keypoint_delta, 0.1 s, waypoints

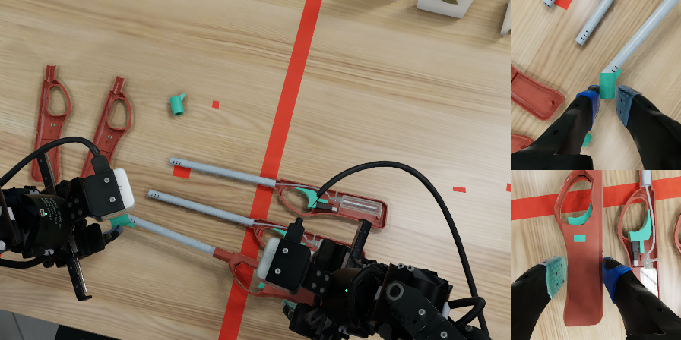R 44 867 124, -47 86 19, 37 -1 93, 29. L -162 873 200, 47 86 21, 32 5 -95, 13. Camera 902, 0 96 29, 100 0 0

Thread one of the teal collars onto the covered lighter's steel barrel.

R500500500504500511496500489 L495501518502497488518499464
